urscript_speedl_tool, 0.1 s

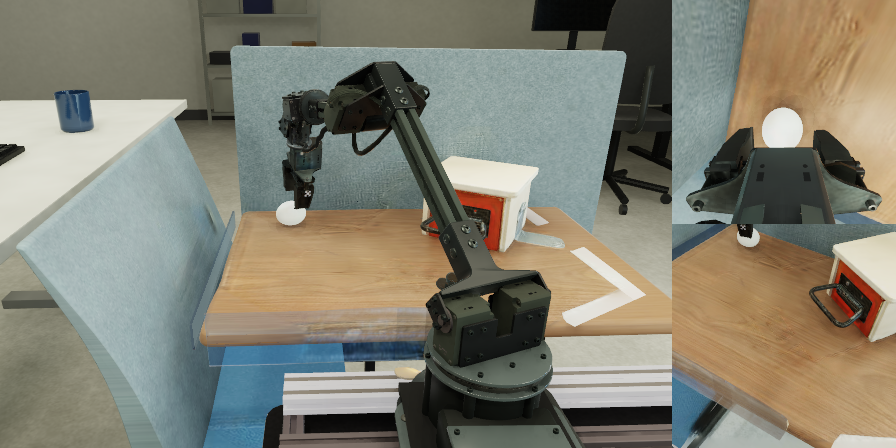R -65 290 850, -7 97 23, 35 24 -91, 56. Camera 349, 0 38 93, 100 0 0

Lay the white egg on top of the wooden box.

speedl(in_tool([0.000, 0.000, 0.000, 0.00, 0.00, 0.00]), a=5)
rq_move(0)
